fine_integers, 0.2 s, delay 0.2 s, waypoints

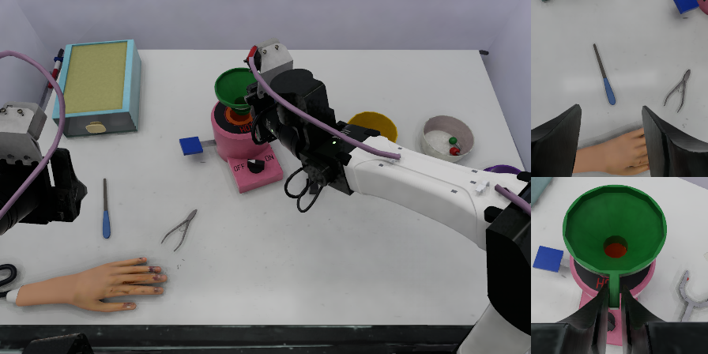R 424 26 184, 82 45 -36, 49 -87 1, 9. L 247 319 219, 81 -7 -58, -8 -100 -1, 54. Camera -35 16 727, 51 -1 -86, -1 -100 1
42364,2558,18396,-23019,-6073,-15905,891,24740,31856,21887,27611,-1205,14225,5441

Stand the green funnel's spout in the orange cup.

42266,2866,17904,-22865,-6070,-15926,0,24702,31856,21944,27532,-1191,14421,5466
